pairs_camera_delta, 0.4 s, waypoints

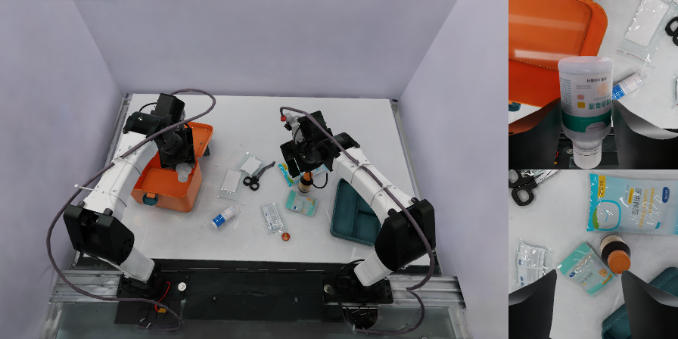R 141 -12 956, -25 2 97, 88 -40 24, 60. L -208 -17 906, 5 16 99, 99 -15 -3, 45. Camera 978, 0 -51 -86

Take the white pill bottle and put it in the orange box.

R: position x=+41 y=-1 z=+37 rotation rx=-16.6 ry=+7.6 rz=-5.0 grip=+1 | L: position x=-95 y=-22 z=+32 rotation rx=+10.1 ry=-2.4 rz=+19.9 grip=-15
